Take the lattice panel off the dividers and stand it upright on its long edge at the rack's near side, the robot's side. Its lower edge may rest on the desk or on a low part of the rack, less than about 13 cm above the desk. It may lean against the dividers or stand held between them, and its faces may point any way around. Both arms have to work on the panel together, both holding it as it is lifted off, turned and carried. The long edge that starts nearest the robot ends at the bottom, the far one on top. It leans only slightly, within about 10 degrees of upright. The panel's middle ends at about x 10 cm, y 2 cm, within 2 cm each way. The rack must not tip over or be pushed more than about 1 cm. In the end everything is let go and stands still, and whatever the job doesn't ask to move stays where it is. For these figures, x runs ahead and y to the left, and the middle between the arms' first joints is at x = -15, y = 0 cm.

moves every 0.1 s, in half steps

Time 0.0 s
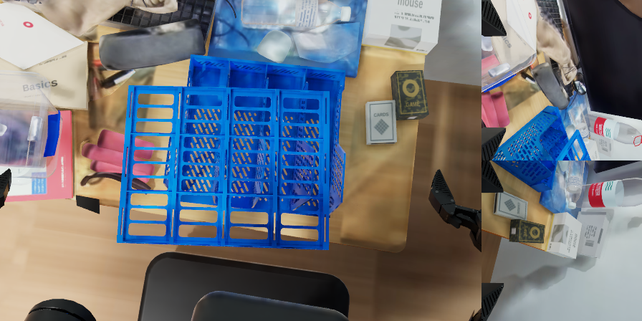C580 R594723291491556582599497513108e571714167 L398697292544559568584498447108e392699183

R490496503497498506500 L506500503495502494500
R480492504493494511500 L515502508491504491500
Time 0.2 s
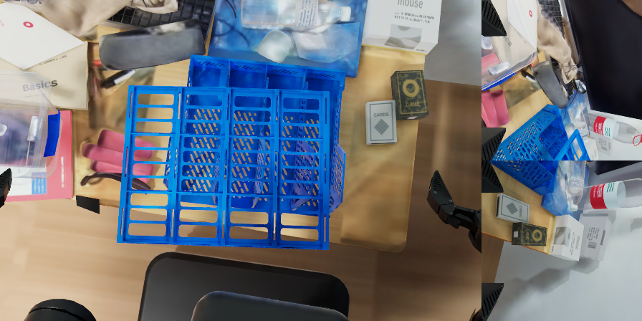C580 R593724291488558581599501514108e573714170 L399697292546560566584495446108e390699185

R461474512486486522494 L532504519480506482494
R443464516479482532494 L545506525471510473494
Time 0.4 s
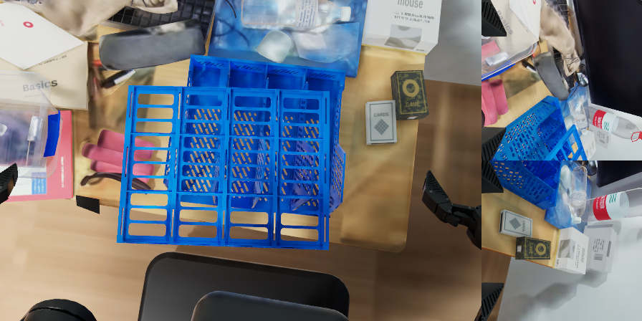C580 R586723291476561575597513520106e579715176 L403698294552561559582484445106e386697190

R440444520486478536484 L550504531469512469483
R476468517484492520486e646426531 L528502519482506480485
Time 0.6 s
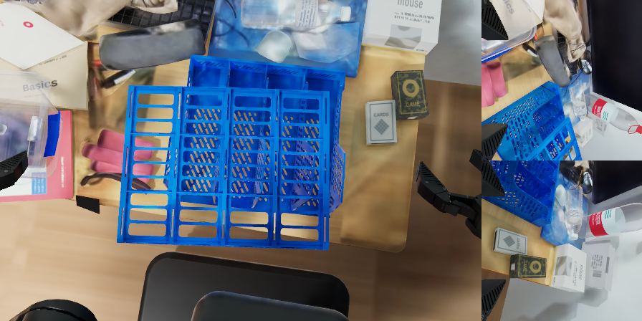C580 R582721293468561572595520525098e587713182 L407698297560561552578471444098e381695198

R459464510475488531490e656408546 L530502521482506480489
R433444511467482546482e664390565 L545506525471508471482
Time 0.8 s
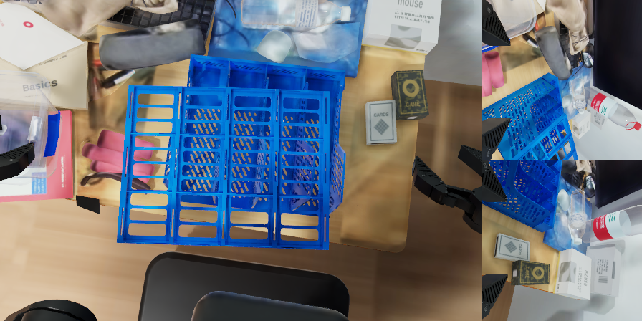C580 R579722295463563568593526527090e594709184 L411699298567559545573460445089e379693203

R415426513460476559485e671366572 L554504533466512467485e451442566
R405416512455472567474e667346579 L544506532464510468475
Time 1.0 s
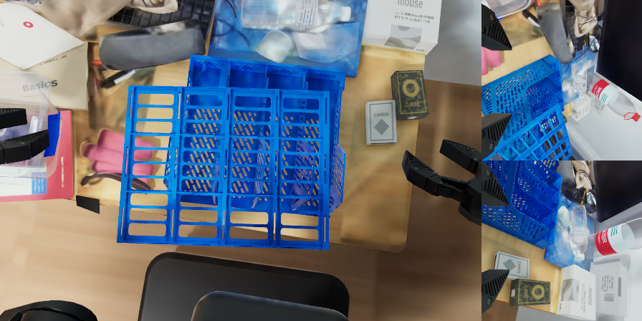C580 R571719296451562561587538532079e604703188 L417699301576556535565445447078e374688210

R407414512449472572481e652334586 L542510532464508468482
R419424515445476568478e622340592 L547510527464510468478
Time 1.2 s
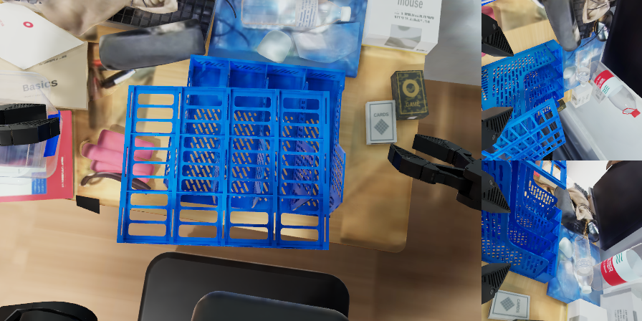C580 R560711296431556546572560535065e615691195 L422699304583550525555432453064e372684217

R438446521448480560485e583370596 L547508527464510468485
R456474523460482542486 L545508525464510468486
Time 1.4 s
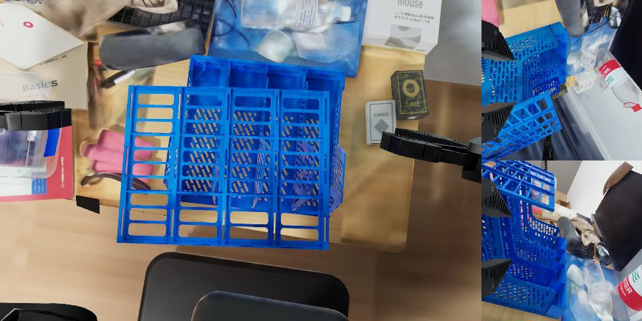C580 R555706297418547532555579527055e622680205 L427699306589542516545420460054e370680224

R445482514470480539492 L543508524464510468492e480426556
R443478512472478541495 L544508519464510468495e478400557
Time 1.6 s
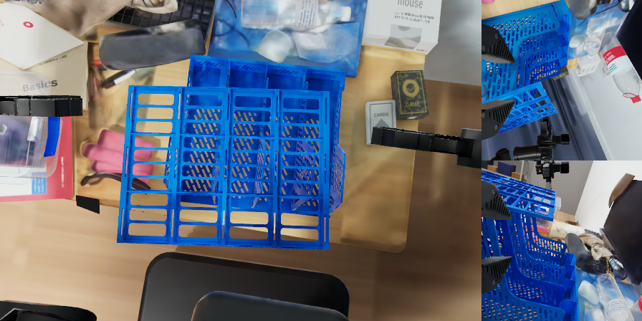C580 R551704298412540524545586523050e622679211 L432698308594533509534413465050e369675229

R443478512474478541500e470506596 L536522514461510472500
R449478513474480541500e465502590 L533522507463510472500
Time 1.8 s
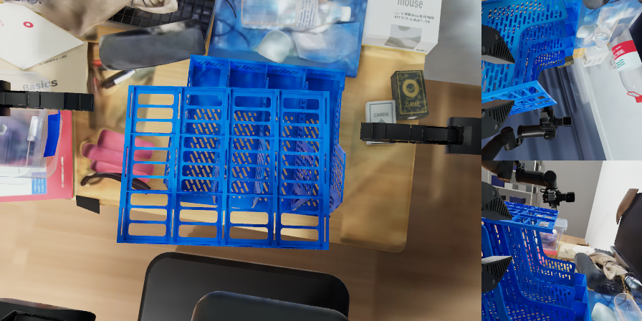C580 R543702299404524510526595515049e618680223 L436700310597523501522405477048e369667236

R457484509474480537500 L533510507460510468500e538546570
R463490508477482533500 L535502508464510468500e541558566
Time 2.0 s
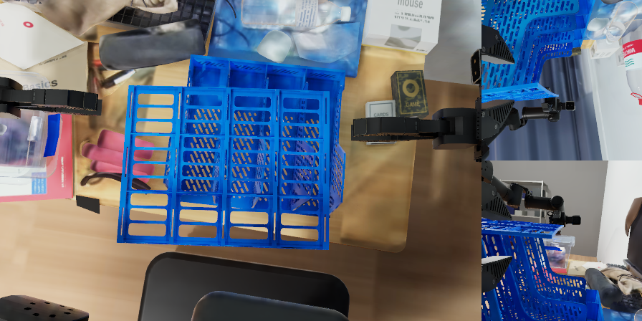C580 R539700299401511502511599507049e614680231 L439701310599512496511401490048e372671242

R471492507483486528500 L535494510475510472500
R484498502490492515500 L519494508486506485500
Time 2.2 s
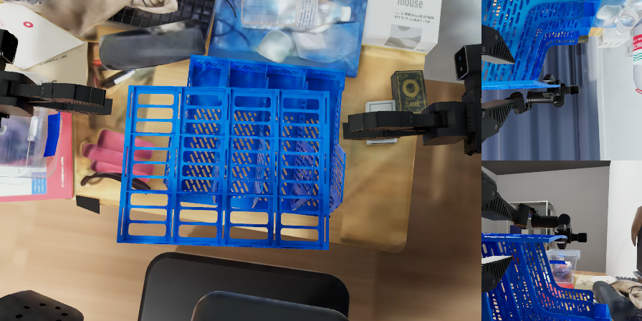C580 R537700300400502497502600502049e612679236 L442701310600503492503400497048e375675247

R488502499493494509500 L510496503491502491500
R496500500496496504500 L502498502e499490506
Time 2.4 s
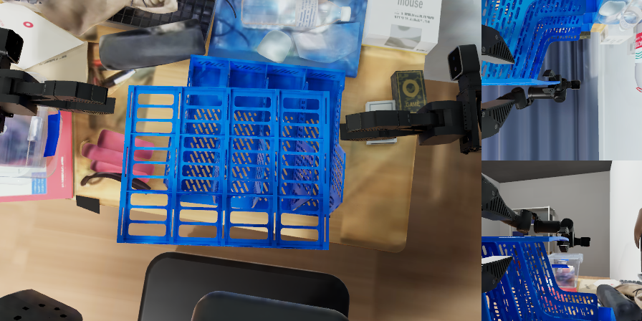C580 R536700300400499496499600500049e611678237 L443700311600500491500400499048e376675248

Le496488502
hold
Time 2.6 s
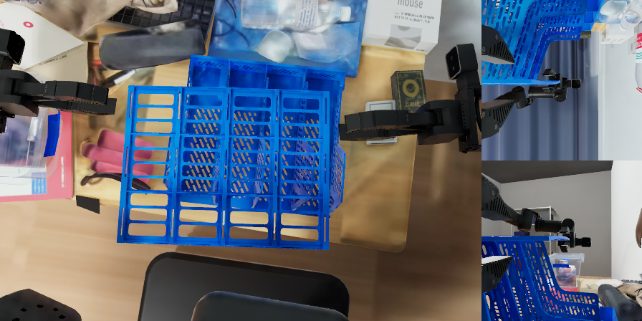C580 R536700300400500495500600500049e611678238 L443700311600500491500400500048e376674248

hold
hold
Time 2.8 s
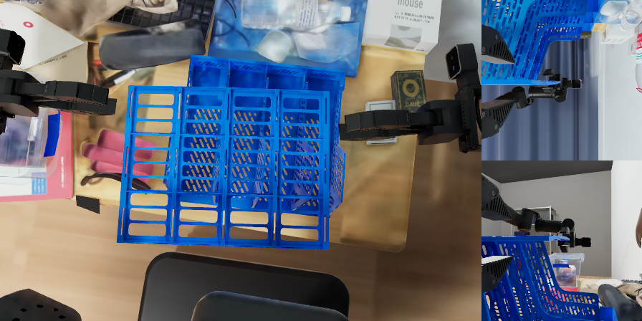C580 R536700300400500495500600500049e611678238 L443700311600500491500400500048e376674248

hold
R488498497500500500495 L510498501500500500495
R479498494500500500495 L522498500500500500495
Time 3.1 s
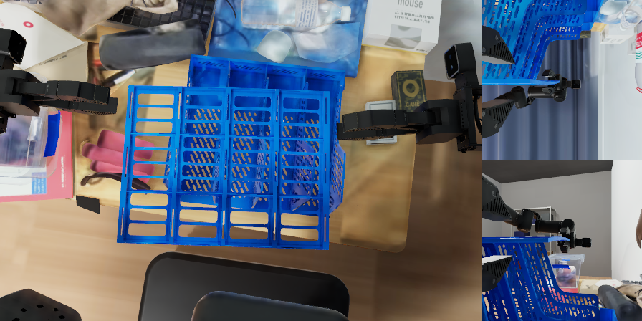C580 R534699299400499495499600500047e611678238 L444700311600500492500400500046e376675249

R467502491500500500477 L538500500500500500477
R461506492500500500479e511488493 L548502497500500500479e498496500
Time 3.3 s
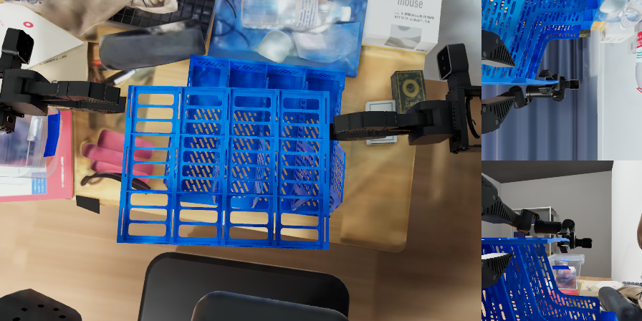C580 R531699299400499495499600501036e611678237 L449700311600499492499400500035e376675249

R467506491500500500476e512482497 L538502496500500500476e496488500
R481506492500498496486 L523508493500502504485
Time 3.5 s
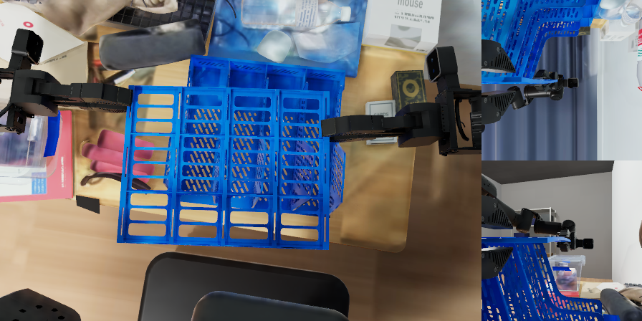C580 R528699298400499495499600500022e612677237 L452700311600500492500400500021e376674249

R494502497500500498476 L512504497500502502475
R498498500500500500481 L504498500500500500481
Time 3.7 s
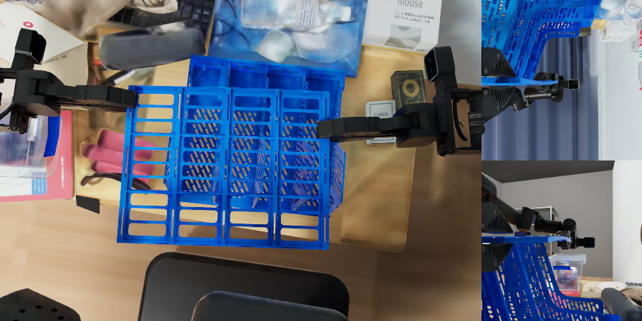C580 R527699298400499495499600500009e613676237 L453700311600500492500400500008e376674249

R500500500500500500489 L502500500500500500489
R502500500500500500494e508482501 L502502498500500500494
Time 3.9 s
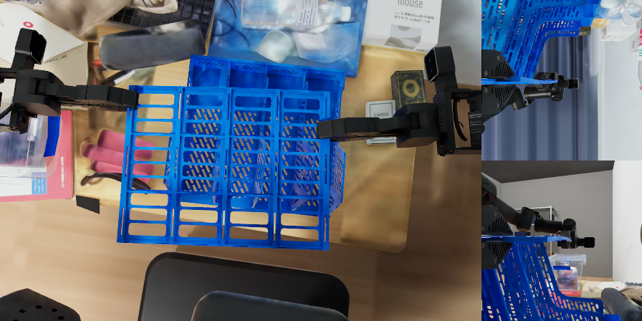C580 R527699298400499495499600500007e613676237 L453700311600500492500400500006e375673249

R500488500504500500494e514474499 L500488498502500500494e492476499
R500474500506500497494 L500476498506500501494e488470497
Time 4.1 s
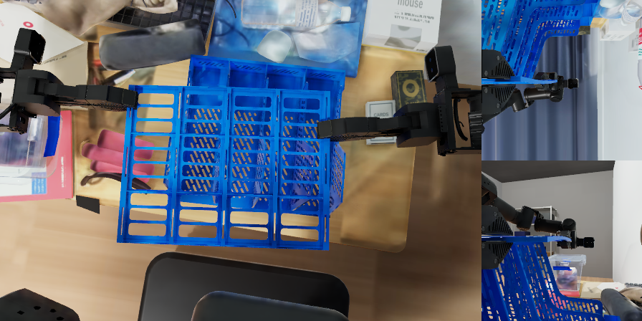C580 R527698298400500495499600502007e614673237 L453698311600500492500400499006e375672248

R500464500508500499494 L502466498508502501494
R502466500508500499494 L504466498508502501494
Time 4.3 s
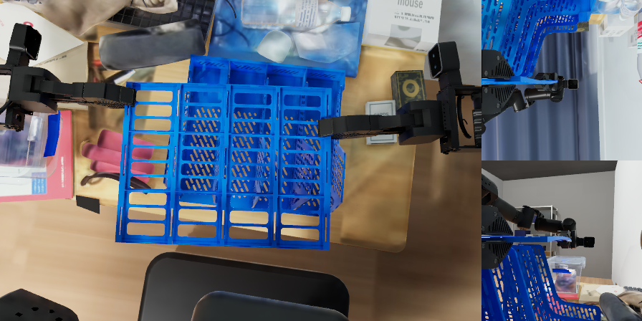C580 R527695298400500495500600503007e615672236 L453696311600500492500400497006e374670248

R502478500 L502478498
R500490500 L502492498
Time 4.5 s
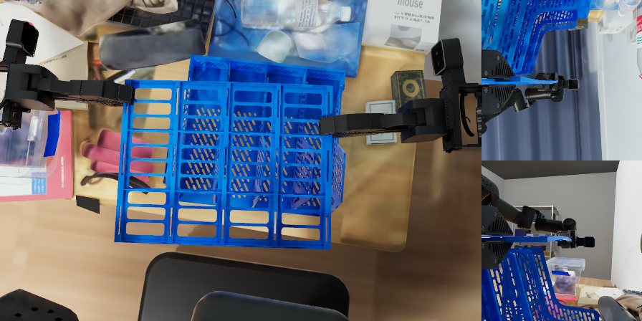C580 R527693298400500495500600505007e615671236 L453693311600500492500400495006e373669248

hold
hold
R502494498504500500494 L502494496504500500494
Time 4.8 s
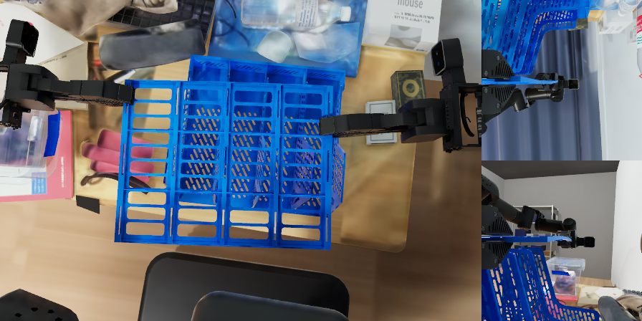C580 R527693298400500495500600506007e616671236 L453693311600500492500400494006e373668247

R503490494510500499494 L504488496510500499494
R506480485522502500494 L509474487522502500494
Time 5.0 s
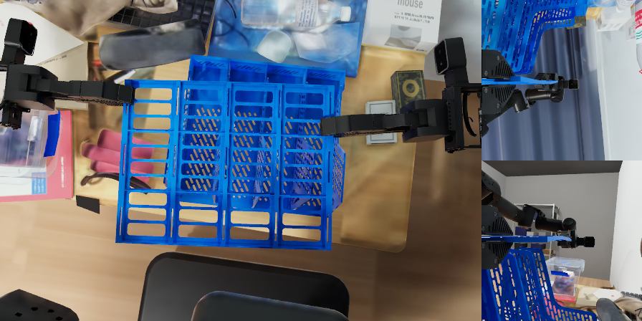C580 R527691297400501495500599511007e617670234 L453691310600500492499401489006e372667246

R512474477530502499494 L512464479530502499494
R514468464538502498494 L517456466538502498494
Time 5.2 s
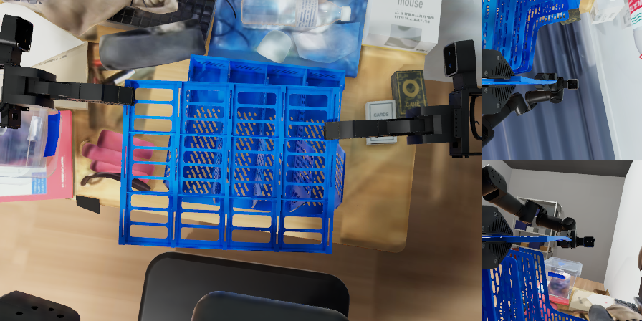C580 R528688295400502496501597523007e620669229 L454687308600501492499403477006e370662243

R516468458542502498494 L518456460542504498494
R517472452544502497494 L519462452544504499494
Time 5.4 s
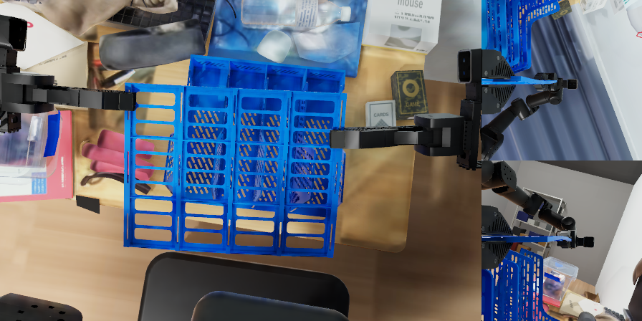C580 R530685291400503497502592539007e624666221 L456682305600501491497408461006e367655239

R517478448544502497494 L518468446542504500494
R516488442542502498494 L516478440542504498494
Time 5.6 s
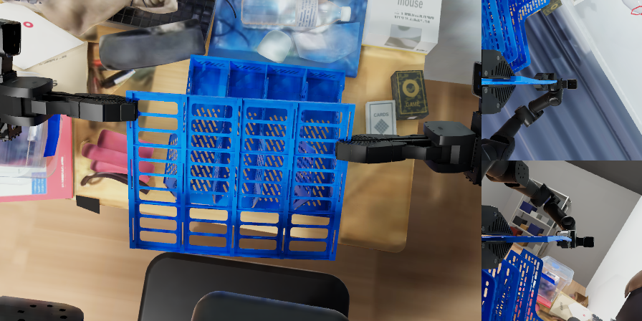C580 R532683286400505499503584554007e627661213 L458678300600502491496416446006e366646235

R514494442542502496494 L516486438542504498494
R514504440542502496494 L515496436540504498494
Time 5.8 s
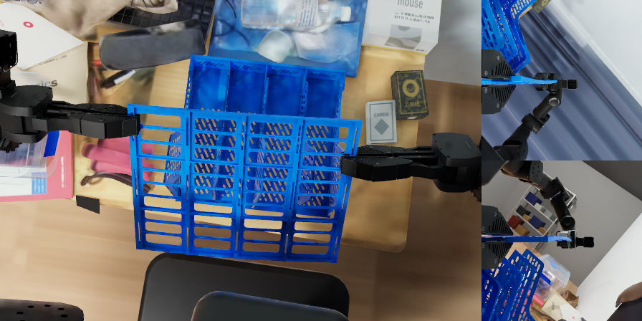C580 R533682281400506500505574567007e630654205 L459676294599502490495426433006e366639231

R514510442542502496494 L513500436542504498494
R512520442540502496494 L513512436540504498494
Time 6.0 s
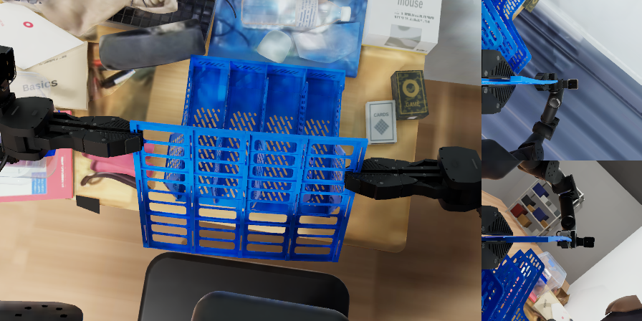C580 R534683275400508502506562578007e630647198 L460676288599503489493438422006e366635228

R512528444540502496494 L511518436540502498494
R511540449540502498494 L512530440540502498494
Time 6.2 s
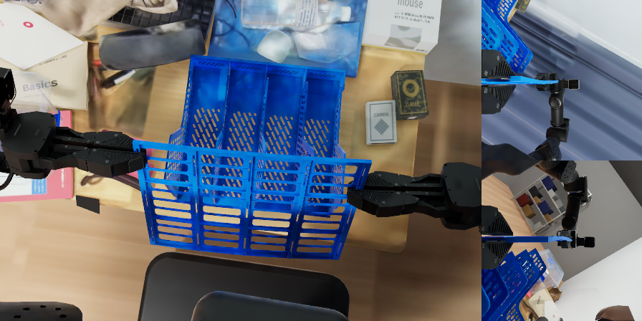C580 R535686270400509504508549587007e630642194 L462678282599504489492451413006e366634226

R511546453540502498494 L510538445540502496494
R510560463540502498494 L509554453540500496494
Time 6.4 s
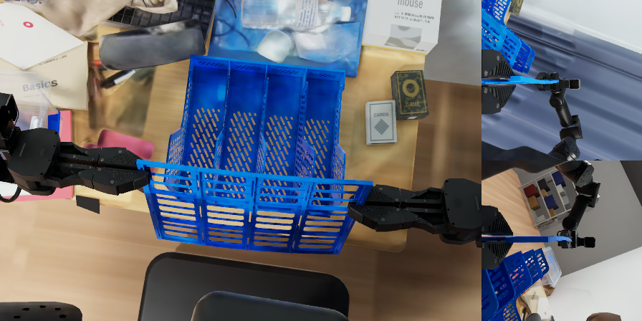C580 R537691266401509506509534594007e630641193 L463682277599505489491466406006e366636225

R509572469540500498494 L507566457540500496494
R502592486536500498494 L503588474536500496494
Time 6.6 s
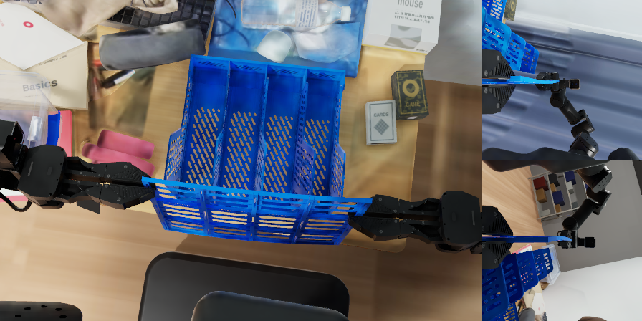C580 R537699264401510507509519598007e630646194 L463689273599505489491481402006e365641227

R500604498532500499494 L499602486532500495494
R498594504518500500494 L498592498518500496494
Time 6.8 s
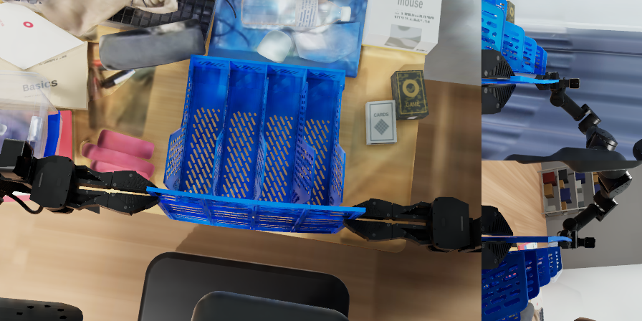C580 R537709264401510508509509599007e630654196 L463699272599505490490491401006e365650230

R501578508 L499576506
R501552508 L501550508
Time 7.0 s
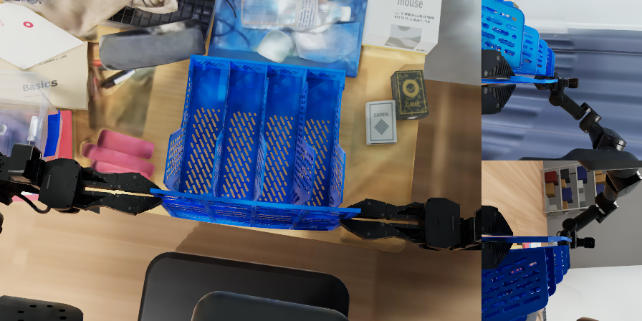C580 R538716265401509508509508599007e629661198 L463706273599504490490492401006e366656232

R500536504 L501536506
R500520502 L500520502
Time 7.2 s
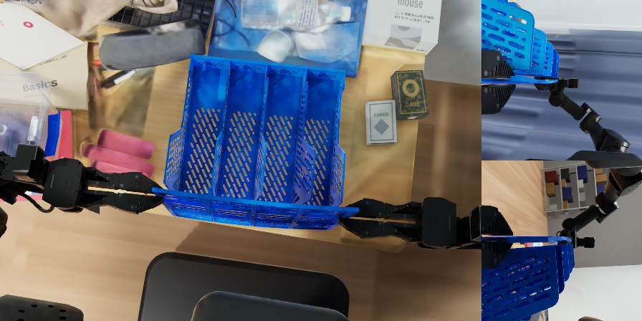C580 R538719265401509508509508599007e628663199 L463709273599504490490492401006e366658233

R500512500 L500512500
R500504500 L500506500
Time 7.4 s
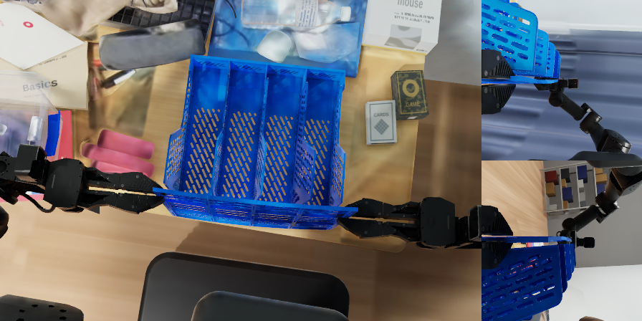C580 R538720265401509508509508599007e628664199 L463710274599504490490492401006e366659234

hold
hold
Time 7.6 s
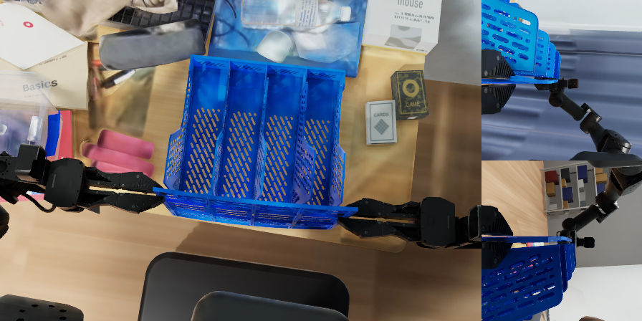C580 R538720265401509508509508599007e628664200 L464710274599504490490492401006e366659234

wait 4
R500500500500500500514 L498500498502500500514
R500500500500500500505 L498500498500500500505
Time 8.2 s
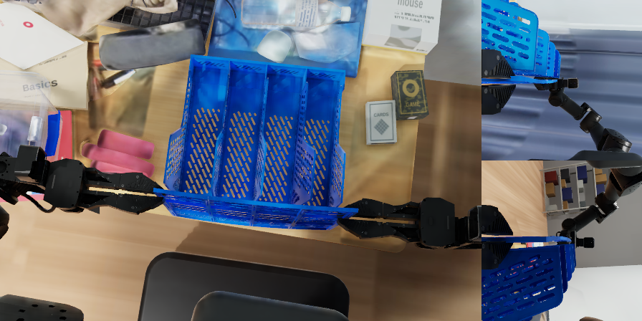C580 R538720265401509508509508599007e628664200 L463710273599504490490493401007e366659234

R506500499500502500500 L494500501500498502500
R510500499 L492500501
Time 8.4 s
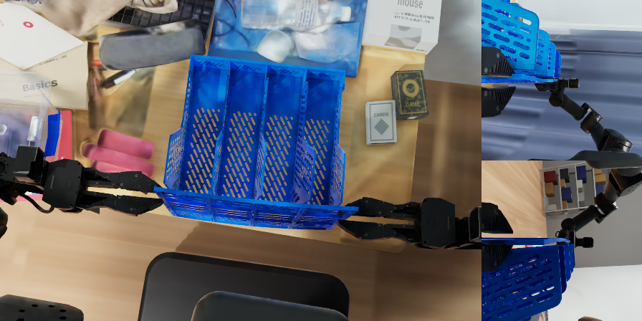C580 R538719265401508508509507599012e628664199 L463710273599505490491493401012e366659233

R514502499500504498500 L490500501500496500500
R516502500 L488498501
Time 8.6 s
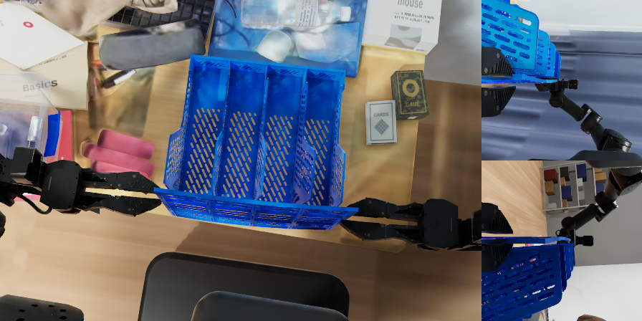C580 R539719265401509509510507599012e628663199 L462710273600504491491493401011e366658233

R518500498500506498511 L482500504500494500510
R522498498500506498511 L478498502500494502510
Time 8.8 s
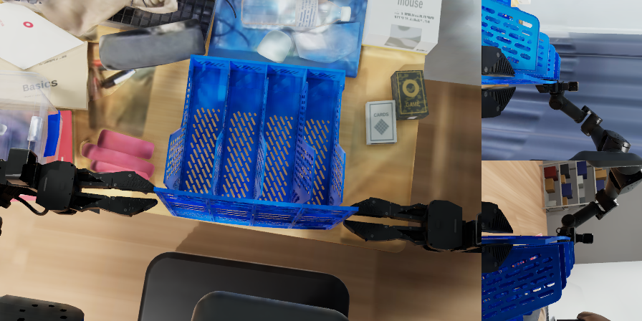C580 R541719265401509511512507599016e629662198 L460710273600504493493493400015e366657232

R538494496500508498523 L464494504498490502522
R550488495502512498517 L452488507500488502517
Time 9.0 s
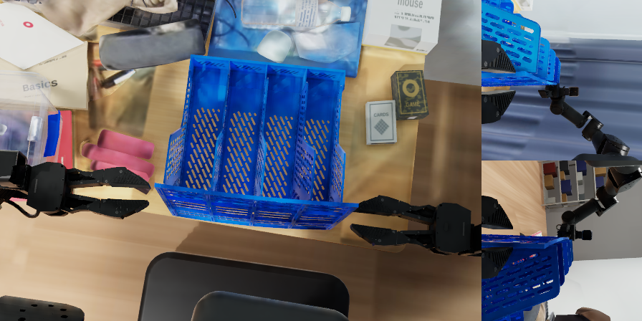C580 R545717265401509514515506599028e629659197 L456709274600505497497493400027e365654231

R546490495500512498516 L458488502500490502516
R534492494498508498508 L468490501500492500509
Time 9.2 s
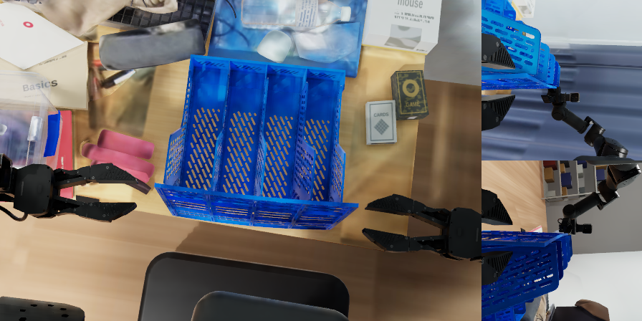C580 R549716264402509518519506598037e630656196 L452707274600505500500493400036e365652230

R516496496500504498505 L484494500500496500505
R506500497 L496500498
